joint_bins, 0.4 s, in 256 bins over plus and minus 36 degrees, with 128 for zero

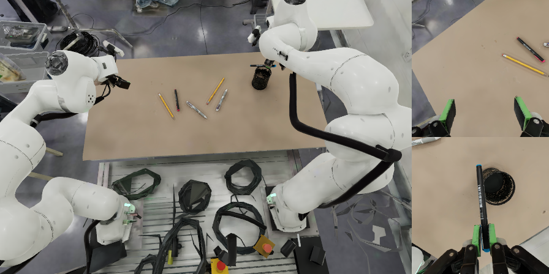R joints 37 -9 -28 -119 -8 117 -41, 538 -347 221, 9 -4 -99, 82 -57 10, 10. L joints -19 -35 7 -150 0 146 23, 470 303 257, 48 -17 -86, -54 -83 -13, 80. Camera -164 -13 1057, 40 -3 -92, -7 -100 0

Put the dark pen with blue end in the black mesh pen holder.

128 130 127 130 128 126 127 0 128 127 128 128 128 127 128 255
